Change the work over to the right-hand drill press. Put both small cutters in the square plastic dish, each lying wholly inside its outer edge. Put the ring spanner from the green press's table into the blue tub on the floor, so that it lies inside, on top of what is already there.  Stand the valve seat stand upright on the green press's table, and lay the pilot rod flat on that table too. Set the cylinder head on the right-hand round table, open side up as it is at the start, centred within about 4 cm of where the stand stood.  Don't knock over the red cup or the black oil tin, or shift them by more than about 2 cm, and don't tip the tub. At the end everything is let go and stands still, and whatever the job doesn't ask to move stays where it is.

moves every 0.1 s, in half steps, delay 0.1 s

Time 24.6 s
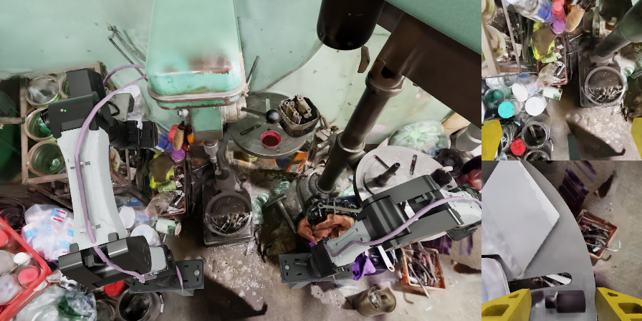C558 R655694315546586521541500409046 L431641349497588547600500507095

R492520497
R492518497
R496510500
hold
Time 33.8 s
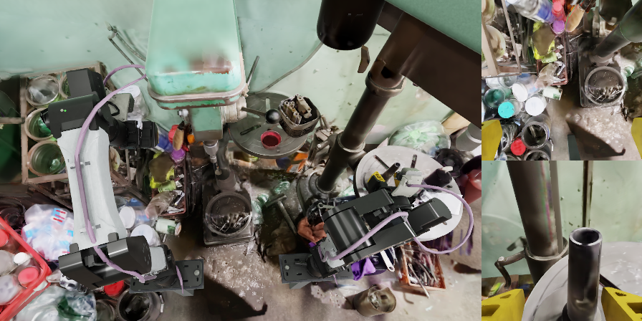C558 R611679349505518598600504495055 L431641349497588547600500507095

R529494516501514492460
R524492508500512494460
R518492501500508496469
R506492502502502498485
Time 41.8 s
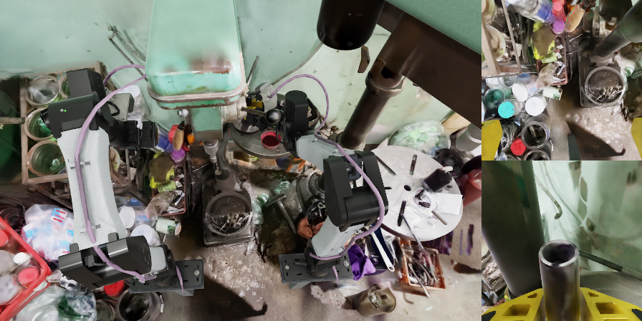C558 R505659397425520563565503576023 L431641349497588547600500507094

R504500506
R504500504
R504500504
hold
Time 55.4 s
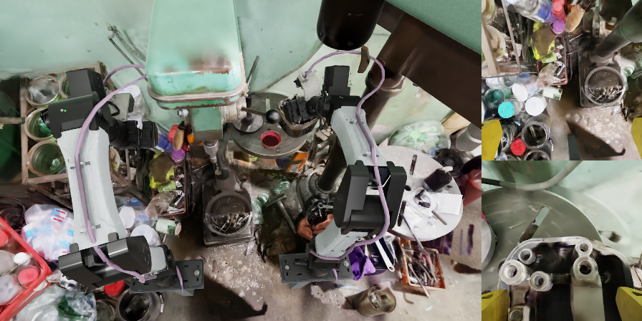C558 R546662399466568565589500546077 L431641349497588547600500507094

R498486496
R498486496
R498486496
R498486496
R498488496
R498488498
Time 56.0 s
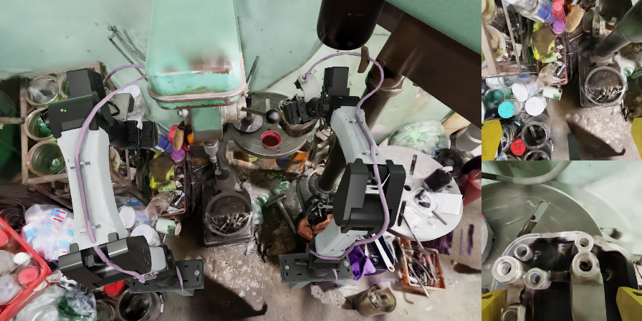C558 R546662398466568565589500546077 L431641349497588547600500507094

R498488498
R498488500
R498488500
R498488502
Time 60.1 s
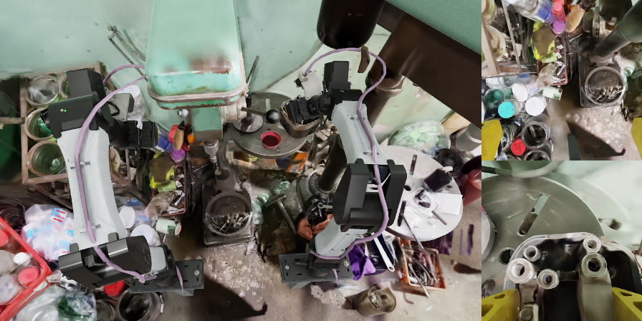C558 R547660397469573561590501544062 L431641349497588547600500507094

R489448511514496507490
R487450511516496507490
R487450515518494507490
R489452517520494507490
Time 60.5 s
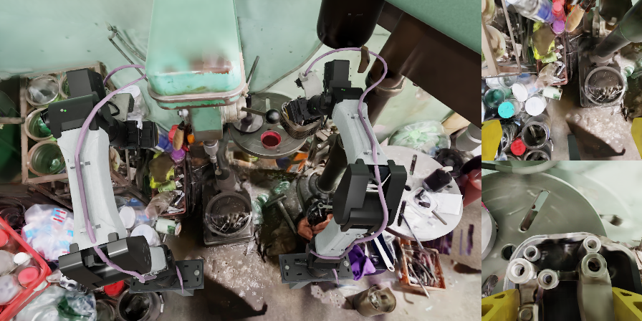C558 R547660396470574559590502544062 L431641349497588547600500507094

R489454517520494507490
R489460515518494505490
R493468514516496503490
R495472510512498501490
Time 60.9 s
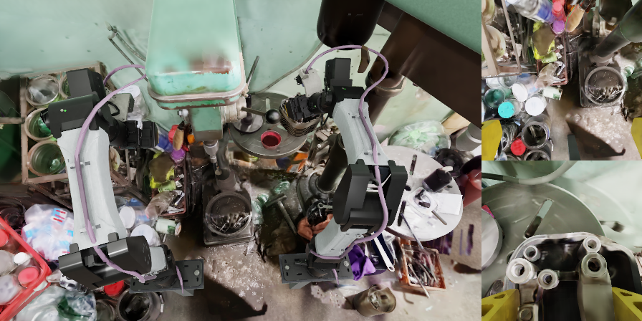C558 R546657397466571561589503546062 L431641349497588547600500507094

R497476508510500501490
R500482504508500501490
R500486502
R500490498
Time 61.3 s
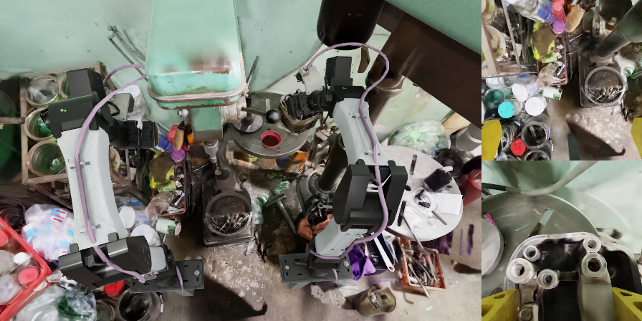C558 R545655398466569564589502546062 L431641349497588547600500507094

R500492496
R500494496
hold
hold
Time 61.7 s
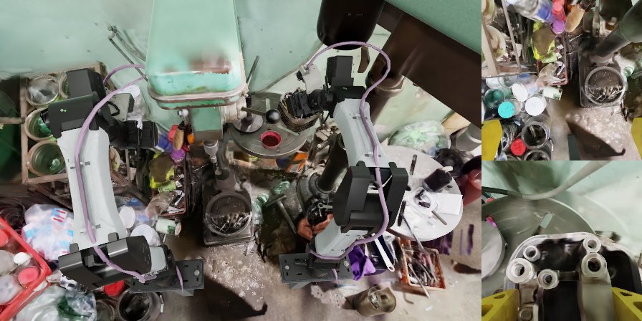C558 R545654398466568565589501546062 L431641349497588547600500507094

R502506500
R502508500
R500506500
R500506500
R500506500
R502506500
R507490484498502500490
R512474471498504500490
R542472447498514500490
R565474426498526500490
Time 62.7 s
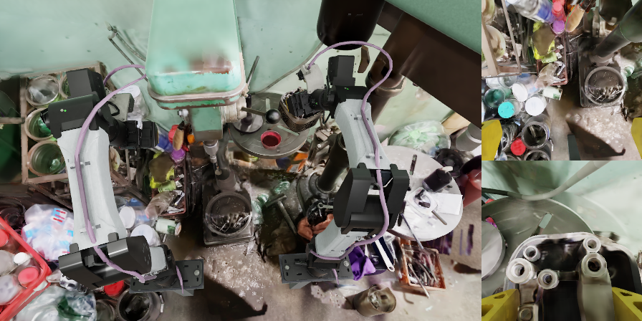C558 R546652397466568566589501545062 L431641349497588547600500507094

R586490413496534498490
R592518408490540497490
R594550414484542499490
R595568420482544501490
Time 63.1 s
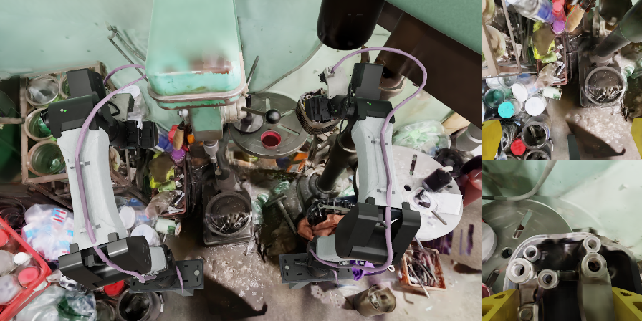C558 R561644383479563575596499528062 L431641349497588547600500507094

R597576426482544501490
R599570428484546499490
R599564434488546497490
R600562436490544497490
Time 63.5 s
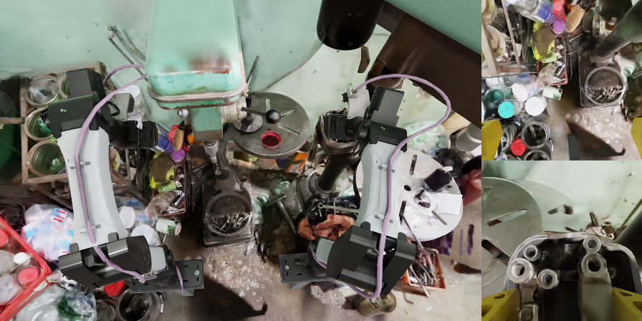C558 R576652371495566575600501505062 L431641349497588547600500507094

R602564443492544497490
R604564449494544498490
R603566453494544498490
R605566455494542498490
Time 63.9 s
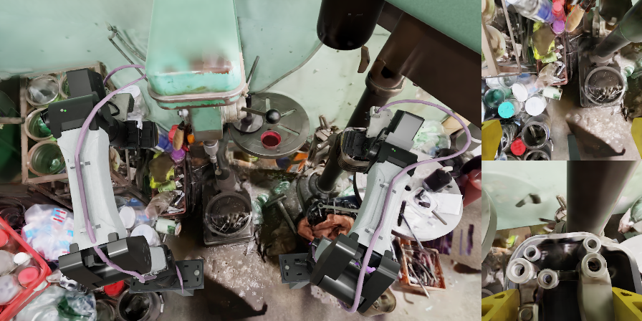C558 R591659361512567573598502482062 L431641349497588547600500507094

R603566455496542498490
R603568457496540496490
R591570460492536497490
R580570465488532499490
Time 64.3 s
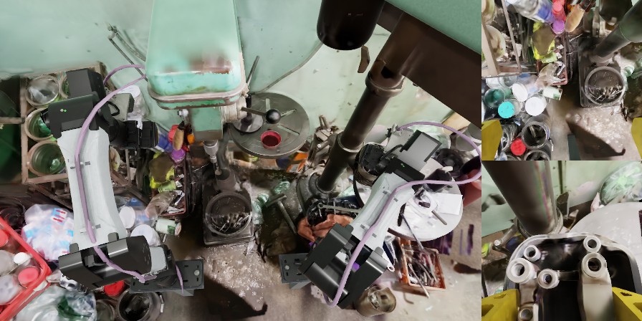C558 R605667352527568568592502462062 L431641349497588547600500507094

R557574480488522501490
R539584491490514501490
R520584493490508503490
R512580495490506503490
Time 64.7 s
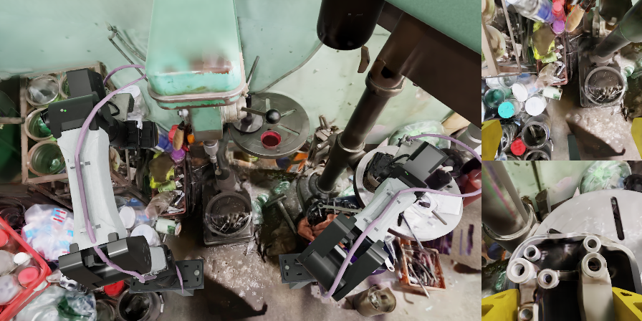C558 R611674350533568565589501455062 L431641349497588547600500507094

R512560497490504503490
R514542499492504501490
R514532499494504500490
R512532499494504500490
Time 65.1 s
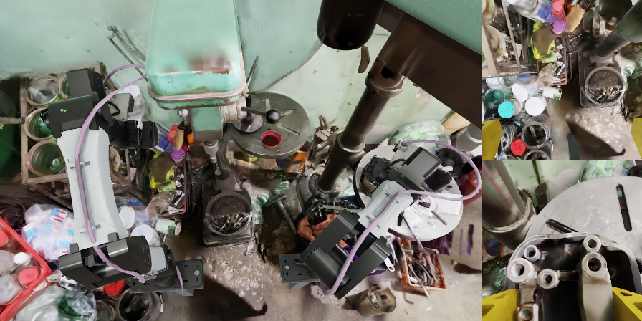C558 R611677350532569565589501455062 L431641349497588547600500507094

R510534497492504501490
R506538494490504503490
R504536494490504505490
R503528492492504503490
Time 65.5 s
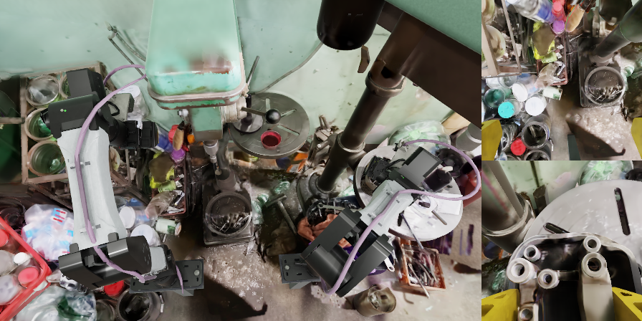C558 R612678350533569565589501454062 L431641349497588547600500507094

R502514494
R500512494
R498512494
R498512494
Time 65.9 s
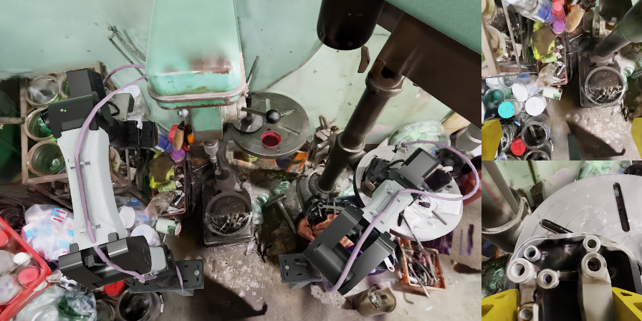C558 R613680350534569564589500454062 L431641349497588547600500507094

R496512494
R496510496
R496510496
R496510494
R496510494
R496510494
R496510496
R496510496
R496510496
R496510496
R496510496496500504520
R494510498496500504520
R494510496496500504516
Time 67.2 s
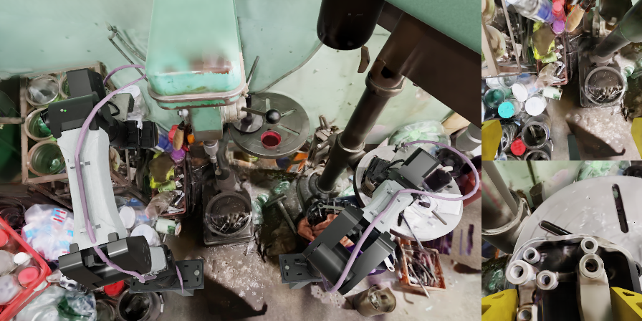C558 R615678351536567565588498453080 L431641349497588547600500507094

R487522487491500509500
R487522487491498509500
R485522489491498509500
R479496481491498509500
R476468472493498508500
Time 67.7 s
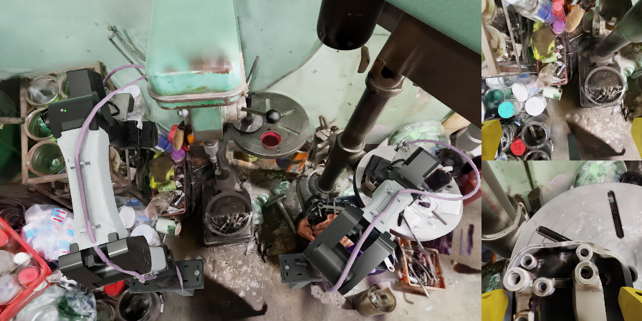C558 R614679350535569564588499453080 L431641349497588547600500507094

R487438449488488505487
R497418430482478501487
R510446410468460504469
R505490400455444509476
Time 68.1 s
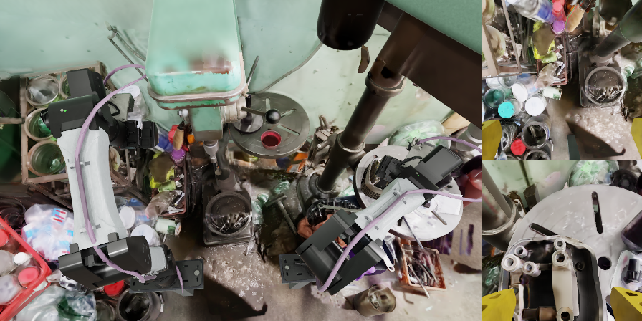C558 R618665341536571560589493454057 L431641349497588547600500507094

R501540396447430517469
R493560395447424521481
R488560403453420519490
R490550407459422517500
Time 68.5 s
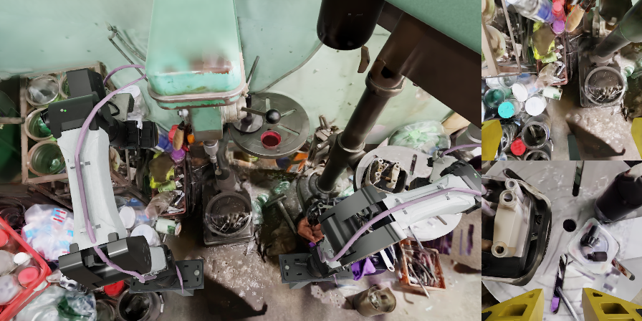C558 R626671324518587545598491480027 L431641349497588547600500507094

R491546417463428518500
R491546419465434516500
R488550433471444516500
R484550441475452516500
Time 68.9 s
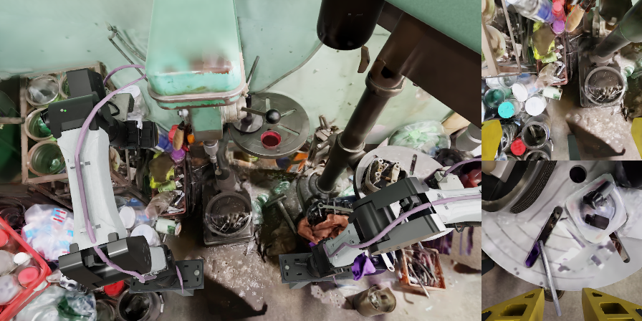C558 R631678312503595532599493510027 L431641349497588547600500507094

R478546464483466515500
R475542486491478511500
R474528496495486510500
R472522498497492512500
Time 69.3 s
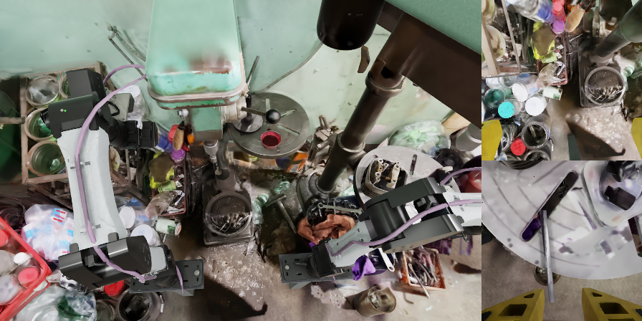C558 R631683308498597526598496521027 L431641349497588547600500507094

R474514498499494512500
R474512498499494512500
R472512498499494512500
R472512498499496512500
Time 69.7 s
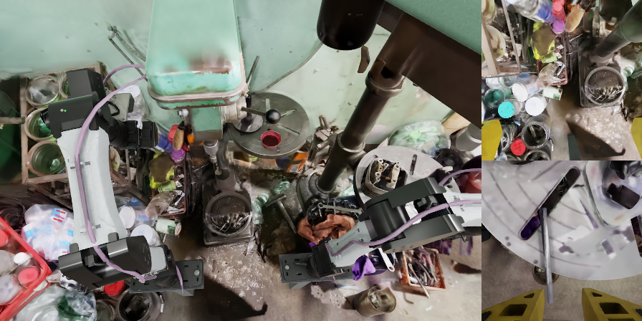C558 R632684308499597525597496523027 L431641349497588547600500507094

R472512498499496512500
R478508499499498510500
R486504501501498508500
R492502501
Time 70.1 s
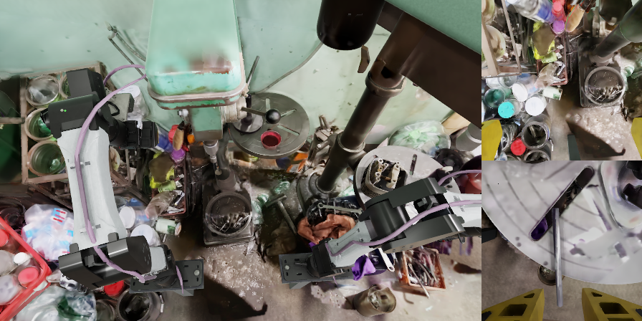C558 R629685307495597525597499524027 L431641349497588547600500507094

R496500502
hold
hold
R502498502
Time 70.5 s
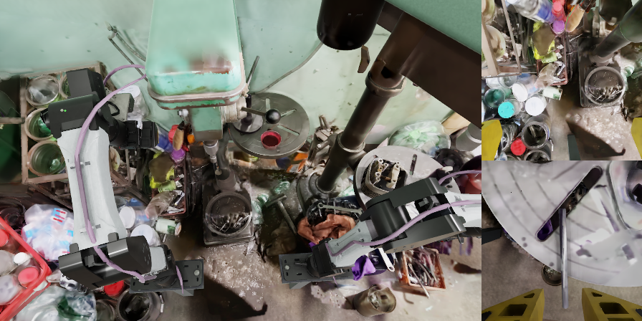C558 R628685307492597524597502525027 L431641349497588547600500507094

R502498502
hold
hold
hold
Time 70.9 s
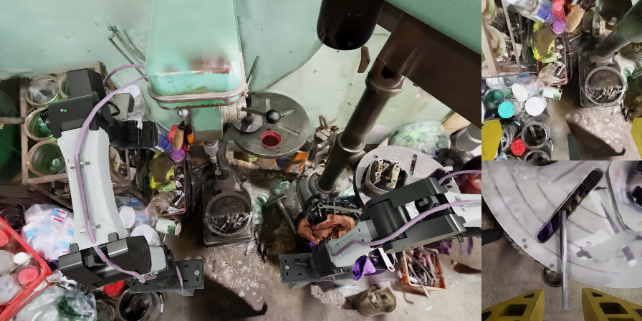C558 R628685308492596525597502525027 L431641349497588547600500507094

hold
R502520504
R501540508
R501558510498498498500
R505562512
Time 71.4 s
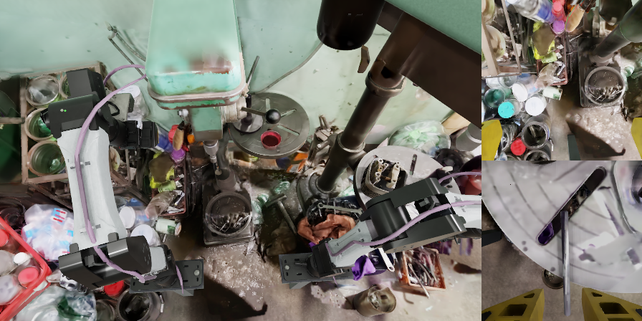C558 R627689308491596525597502525027 L431641349497588547600500507094

R509552513500496496500
R513542511500498494500
R513526509500500494500
R510514507
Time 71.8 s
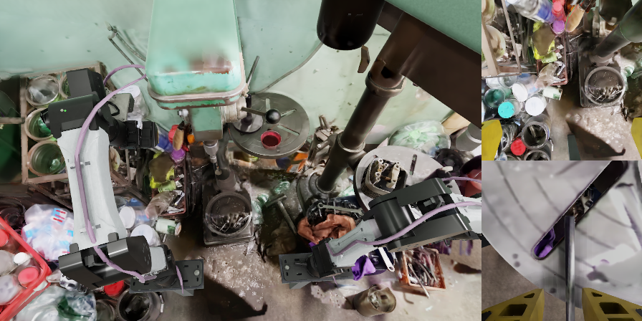C558 R627697309491596525596502526027 L431641349497588547600500507094

R508506507
R504506506
R502506504
R500506504
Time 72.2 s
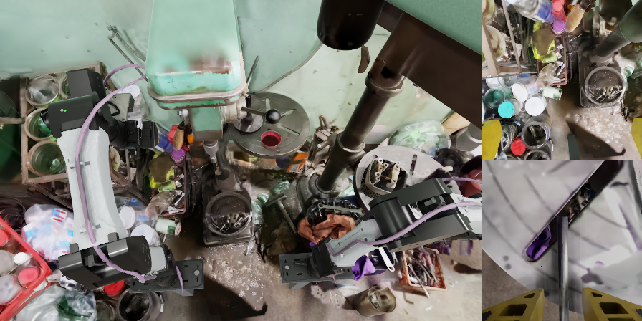C558 R628697309492596525596501526027 L431641349497588547600500507094

R500504504
R500504502
hold
hold
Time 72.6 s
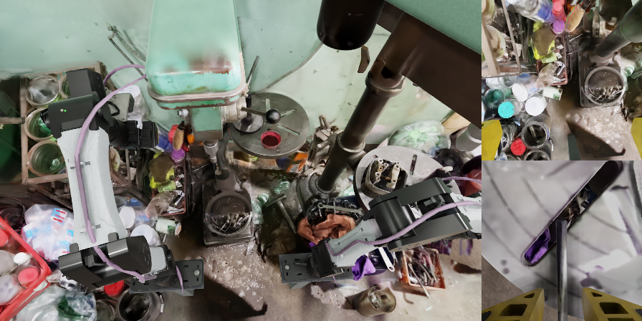C558 R628697310492596525596501526027 L431641349497588547600500507094

hold
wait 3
R500504500
R500504500498500500473
R500502500498500500473
